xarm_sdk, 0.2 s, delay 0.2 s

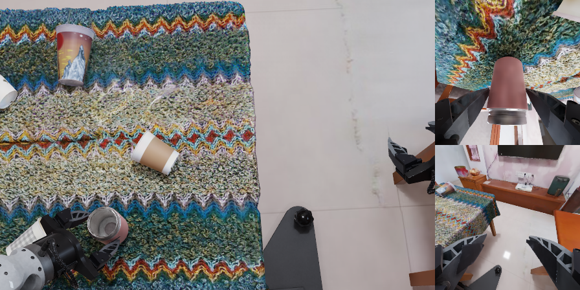R 359 -419 187, 76 29 -58, 35 -94 0, 79. L 236 177 84, 44 -53 -73, 76 65 -2, 66. Camera 95 -40 1097, 28 -2 -96, -6 -100 0
right.set_servo_cartesian([358.7, -419.4, 187.4, -179.8, -54.5, 20.4])
right.set_gripper_position(850)
left.set_servo_cartesian([236.1, 177.1, 83.8, -178.8, 43.5, 131.6])
left.set_gripper_position(714)

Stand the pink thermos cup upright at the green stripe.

left.set_servo_cartesian([236.8, 176.9, 79.0, -180.2, 44.0, 129.6])
left.set_gripper_position(486)
